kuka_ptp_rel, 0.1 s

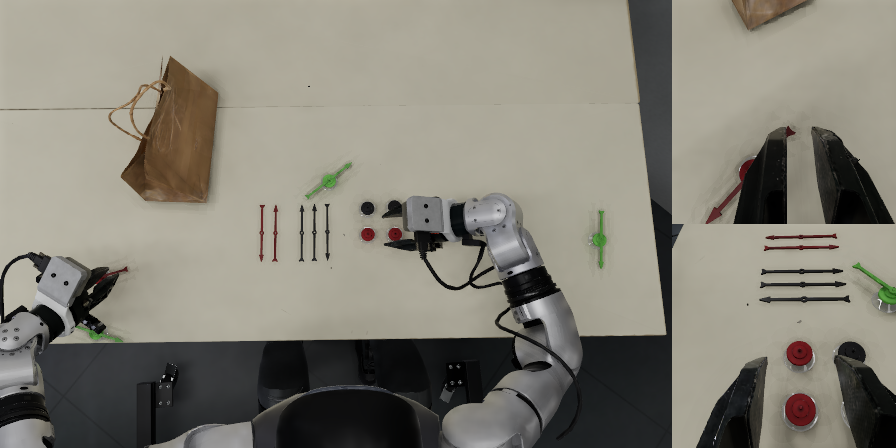R joints -43 -48 32 15 25 10 74, 282 -78 58, -2 82 -57, 100 1 -1, 37. L joints 36 91 11 17 -66 -3 -51, 218 351 73, 59 -36 -72, -52 -85 1, 13. Camera 149 7 860, 18 0 -98, -2 -100 0

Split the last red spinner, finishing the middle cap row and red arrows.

R: PTP_REL {A1 -0.56, A2 0.46, A3 0.16, A4 1.05, A5 -0.12, A6 -0.47, A7 0.51}
R: GRIP(37.6)
L: PTP_REL {A1 -10.33, A2 -3.25, A3 -5.15, A4 8.99, A5 5.54, A6 -2.08, A7 -5.76}
L: GRIP(12.0)
